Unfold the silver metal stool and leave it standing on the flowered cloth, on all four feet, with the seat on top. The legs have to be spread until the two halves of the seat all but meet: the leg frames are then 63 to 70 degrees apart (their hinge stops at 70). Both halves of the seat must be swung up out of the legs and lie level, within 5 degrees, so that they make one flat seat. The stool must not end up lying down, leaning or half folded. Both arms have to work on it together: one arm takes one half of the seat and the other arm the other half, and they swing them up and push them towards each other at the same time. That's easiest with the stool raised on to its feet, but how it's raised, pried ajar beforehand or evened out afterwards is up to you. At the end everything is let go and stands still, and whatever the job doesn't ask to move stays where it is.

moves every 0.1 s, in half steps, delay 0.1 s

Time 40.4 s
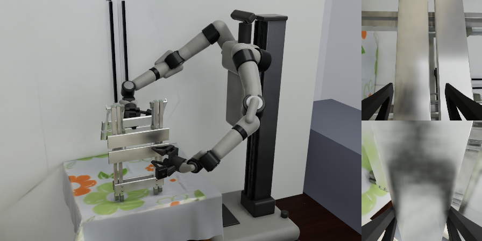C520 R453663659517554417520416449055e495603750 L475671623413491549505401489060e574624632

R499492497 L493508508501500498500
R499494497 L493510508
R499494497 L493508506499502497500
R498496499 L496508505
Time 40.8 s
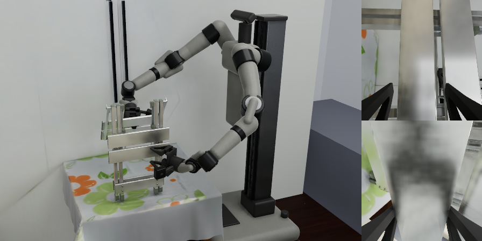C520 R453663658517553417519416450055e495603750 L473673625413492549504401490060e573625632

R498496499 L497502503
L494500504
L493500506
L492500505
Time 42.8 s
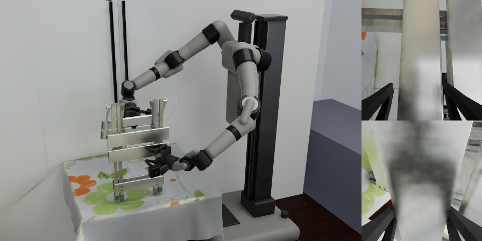C520 R453662658517553417520416450055e495603750 L467673628413492548503401489060e569626634

L491496507
L489496507
L488496508
L493498506
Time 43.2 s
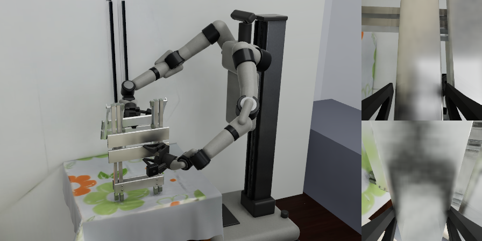C520 R453662658517553417520416450055e495603750 L465672630413491549504401489060e568626634

L494498504
L492496505
L489496507
L489496507
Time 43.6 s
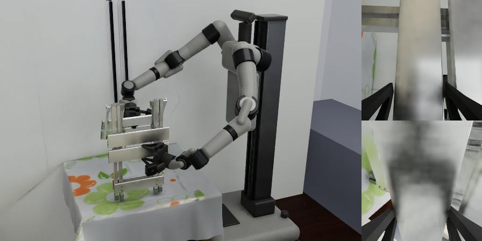C520 R453662658517553417520416450055e495603750 L464672631413491549504401489060e567626635

L494498504
L494498504
L492498504
L492498505
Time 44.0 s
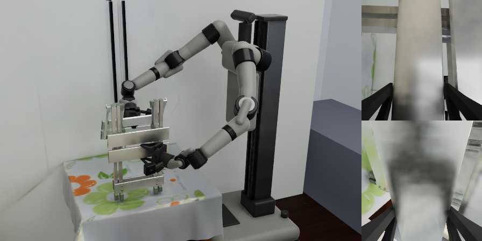C520 R453662658517553417520416450055e495603750 L463672631413491549504401489060e567626635

L491496507
L492498505
L494496504
hold
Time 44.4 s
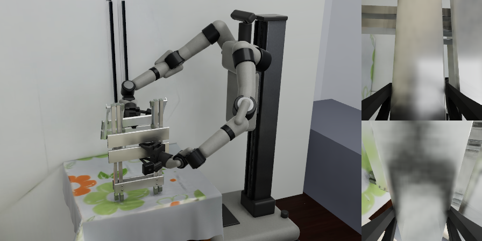C520 R453662658517553417520416450055e495603750 L461671632413491549504401488060e566626636

hold
hold
L500500500499500502460
L500500500499500502460
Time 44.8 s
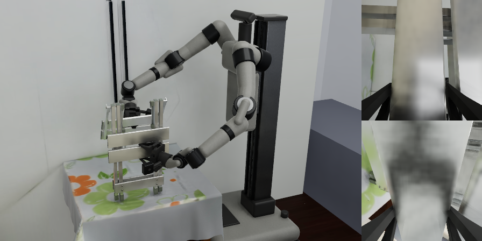C520 R453662658517553417520416450055e495603750 L461671632413491549504401489057e565626636

L499500502500502500460
L499500502500502500460
L501500503500502500460
R503512499 L502512501
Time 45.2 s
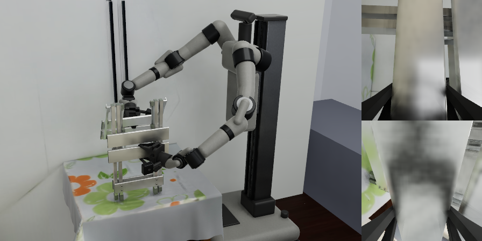C520 R453662658517553417520416450055e495603750 L461672632413491549504401489055e564626636

R503524499 L502526501
R503524499 L501524503
R504520500e501530509 L499514502
R508524501e501534513 L502516501
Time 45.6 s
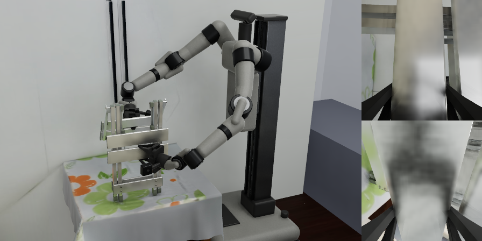C520 R452663658516552416520415451055e495605749 L460673632414490550506401490055e562626637

R505518508509500499490 L508516490494498493490
R500512517515500499490 L510512480488498491490
R497504520520500503490 L514514467481498489490
R495502519519500505490 L513512464479498488490
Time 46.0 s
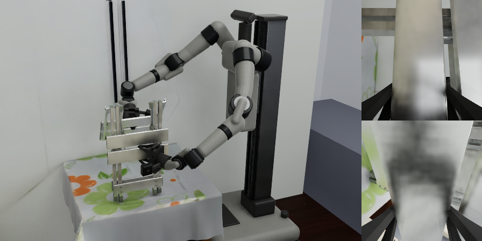C520 R452663658516555418520417448055e495606751 L461673630414493550504400492055e562625637

R496508518514500503490 L512516474483498487490
R496508518516498504490 L510512478485500490490
R495502519519498505490 L514508473483500489490
R492498521521500506490 L516510468478500485490
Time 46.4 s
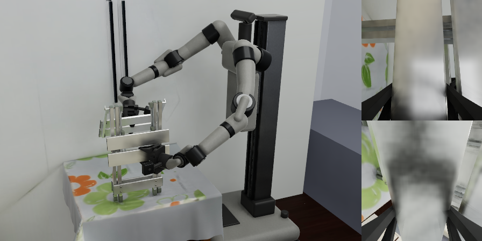C520 R451660660515561422522421443055e494602752 L462673626413502550499400502055e564623634

R492500522519500505490 L516510468478500485490
R494506517516500504490 L511512481485500490490
R498504516516500504490 L511506483486500491490
R497500518518502504490 L512502479483502489490
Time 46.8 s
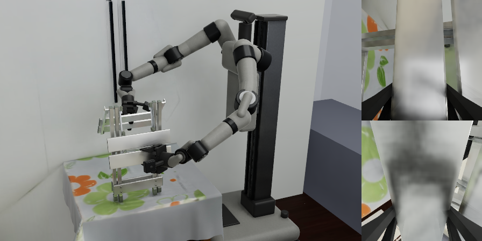C520 R449657662514567427524427436055e494597753 L464672620413512549494401513055e567619631

R495496519521500508490 L514502473479502488490
R492496521520500510490 L513500471479502488490
R496504518515500506490e498490510 L509502482484502492490
R496494522521504508490 L509490471476504489490
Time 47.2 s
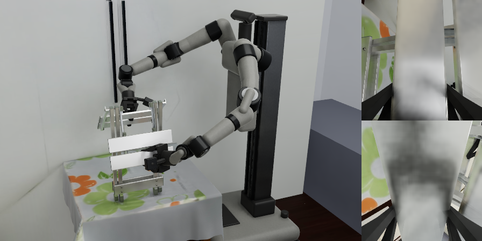C520 R449654664512574433526433430055e494592755 L466671616415522547489404524055e568615629

R497482526530508511490 L512480457467506486490
R495468530536508513490 L509466446459508483490
R494466532534508513490 L506460449461508483490
R498466529532508512490 L500454455463510486490
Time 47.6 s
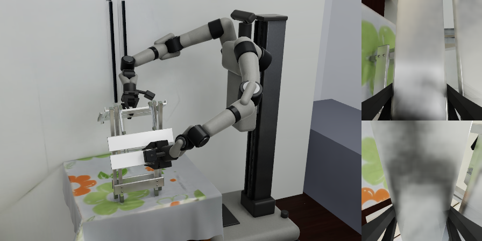C520 R449647667505584446526447419055e494584758 L468667607419539544482412545055e569608627

R502468529533510510490 L496452460464510489490
R505466526534510511490 L492446465463512490490
R506464524533512510490 L488440470463512490490
R505464521533512510490 L483434472463512490490
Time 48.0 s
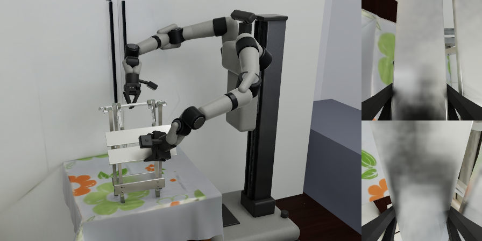C520 R450637671496593464523465409055e497574758 L469659599427557537479429567055e566599627

R505464521533512508490 L480432480464514493490
R505464521531512507490 L474430488465514496490
R506468519530512507490 L474428497465514496490
R505470521528512506490 L469424508465514496490
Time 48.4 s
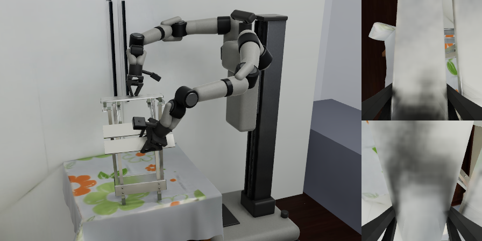C520 R453628673490598482517484403055e500565756 L467648593434571526482451585055e564591627

R507470522528512506490 L467418515465514498490
R507470522528512504490 L469418520464514499490
R508470518528512504490 L471418521464512499490
R508472512528512504490e526476459 L475418523466512500490
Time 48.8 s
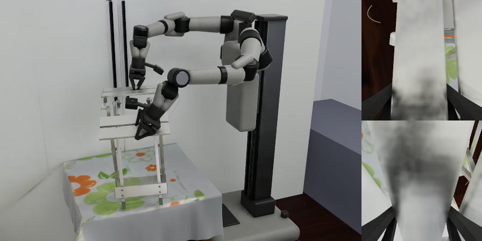C520 R455620675487599498510499401055e504560752 L463637594440579512488476596055e563584628

R509474510528512504490e529476451 L475418527468512501490
R511488506518510503490 L478440530480510503490
R505504510510510502490 L481462534492508504490
R504514512507510498490 L484480537499508504490
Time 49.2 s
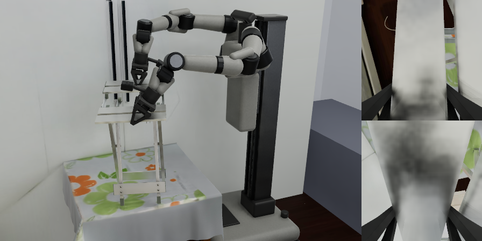C520 R458614675486598511504512401055e508555746 L460627597442581500495496600055e564580629

R504514512507510498490e514490490 L481480544500510504490e498506499
R500508513506508500490e518488487 L483478539502508505490
R500510506504506501490 L483480539505508504490
R497514507502508501490 L485482546505508504490
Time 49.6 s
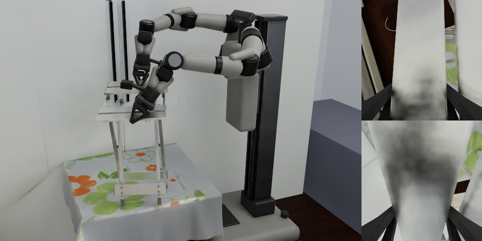C520 R460615676487598513501514401055e510553745 L459627600442582499498499600055e564581628

R499516508502508501490 L484484556505510504490
R498518510501510498490 L483488562509510505490
R497518509501508498490e507498492 L483494564511510504490
R495520509503508499490e510498491 L482496570512512502490
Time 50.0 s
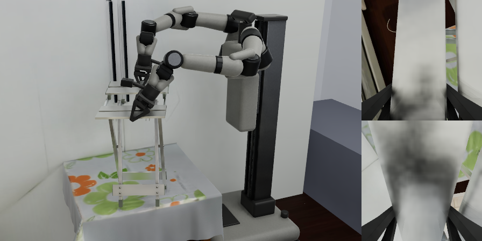C520 R462616675487598513499513401055e511552745 L459626603442581497498502600055e565581628

R497520507503506499490 L483498575512512502490
R497520507503506499490 L483498579512512502490
R495522509502508501490 L486502582514512503490
R495522509500508500490 L486504582515514501490
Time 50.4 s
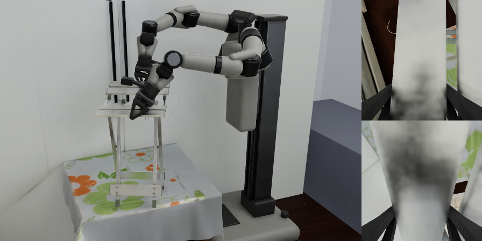C520 R462617676486598514497514401055e513551745 L459626607441581496499504600055e565581628

R493524512501506498490 L488506585516512502490
R493526514e501502496 L489506588516512502490
R493528514e504502495 L488510589516512502490
R498528510 L489510586516512502490
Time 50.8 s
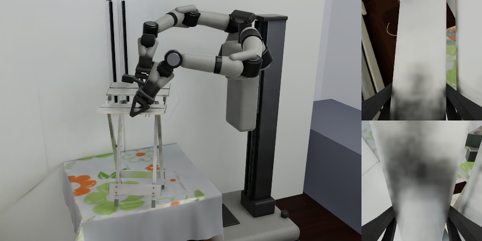C520 R463618676487598513495513401055e513550745 L458625612440580496499505600056e566582627

R496526511 L490508584515512501490
R495528513 L492510585515512501490
R496530516502504501490 L491512588516512502490
R496530518 L492514589516512502490
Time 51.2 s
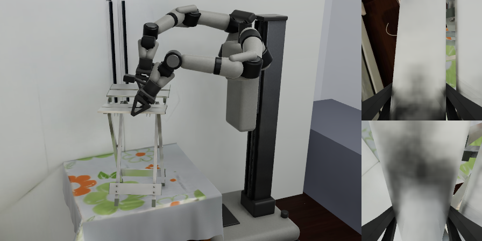C520 R463620677486598513495512401055e514550745 L459627617440580495499506600056e567583627

R494528517 L491512586515512501490
R494526515 L492510580515512501490
R495526513500504500490 L493512581515512501490
R494528515 L495512583515512501490
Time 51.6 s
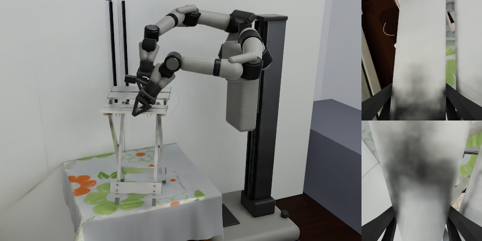C520 R463623678486598513495512401055e514550746 L459629623440580495500506600056e567584627

R495526513 L493512581515510501490
R493524512 L495510577515510501490
R493522512 L494510574514510503490e496492505
R494520511 L493508570515510501490e496486505
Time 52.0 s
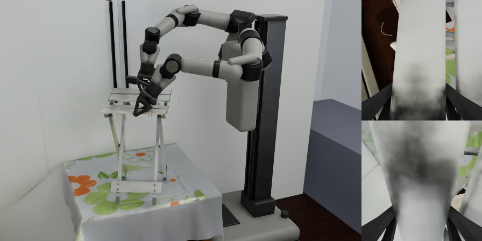C520 R464626680486598513495512401055e513550747 L459631628439579496500506600056e567585627

R495520507 L495506564513510500490
R493518506 L495504560511510500490
R495518507497502501490 L496506563513510500490
R495518509 L495506564513510500490e493486506
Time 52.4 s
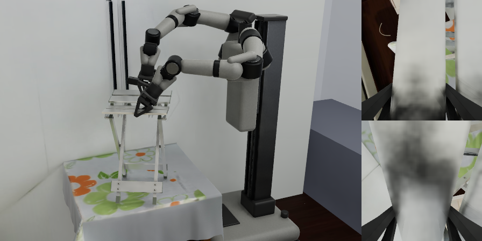C520 R464628680486598512494512401055e513550748 L460632631439579496501506600055e568583627

R494518511 L495506564513510500490e495482509
R495514507 L495502558513508500490
R494514504 L496500556513508500490
R495512509 L496502552513510500490
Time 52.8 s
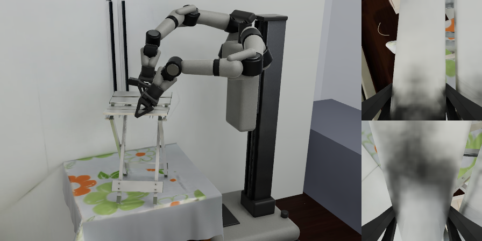C520 R464629681486598512495511401055e513550749 L460634633439579496501505600056e568580628

R496512511 L495502547513510500490e495484507
R496512516 L495502543513510500490e495480509
R496510516 L495500537511510500490
R496508518 L493496531511508500490
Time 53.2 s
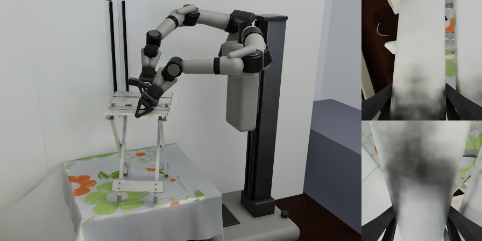C520 R465630682486598511494510401055e513549750 L460634633439579498502504600055e568578629

R495508519 L495498526508506501490
R492506521 L494498521508506501490
R492506522 L494496515508506501490e497484507
R490506520 L493498512506504500490e497480507
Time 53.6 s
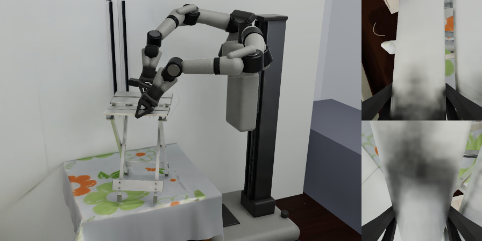C520 R465630683486598511494510401055e513549751 L460635635439579501504502600055e568578629

R490504515 L493492512
R492506516 L493492512
R490504515 L494492511
R493506512 L494492511
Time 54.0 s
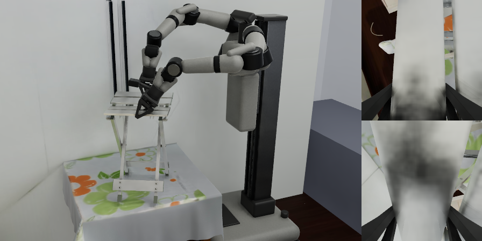C520 R465631684486599510494510401055e513549751 L460635635440580502505501600055e568576629

R493506512 L494494511
R494506511 L495496509
R497504507 L497498507
R500504506 L498498506
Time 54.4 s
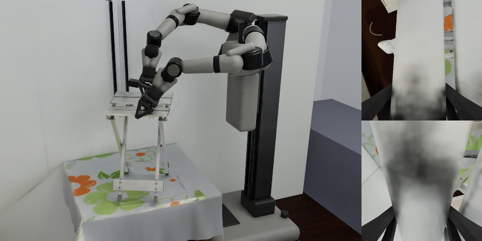C520 R465631684486598511494510401055e513549751 L460635635440580502505501600055e568576630

R499502504 L499498504
L499496504
L499498504
R499494502 L499488504
R499488502499500502490 L499480504
R500492513495500502490 L500478513502500501490
R498494523493502502490 L499476521
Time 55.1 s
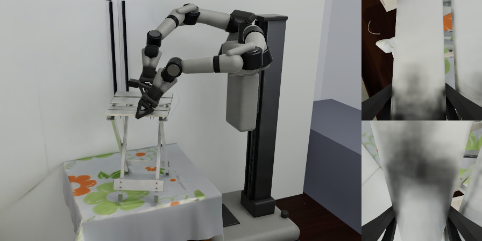C520 R465630685486598511494510401055e514548752 L461635636441580504505499600055e568575630

R497496520493502502490 L497478518
R496502516493502502490 L496484516501500503490e499476508
R496504516493502502490 L497486514e500474511
R496502516493502502490 L495484513
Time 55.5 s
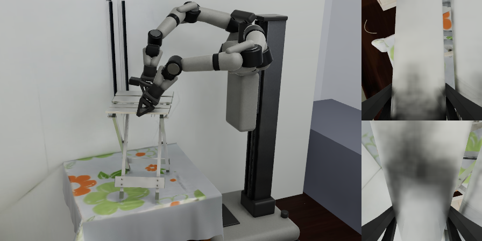C520 R466631690486599508495508400055e514547756 L461635641441581505505497600055e568574631

R493500514 L494484511
R496500511 L494488511
R495500507 L495490507e498480510
R496502505495500502490 L495490502e498476510
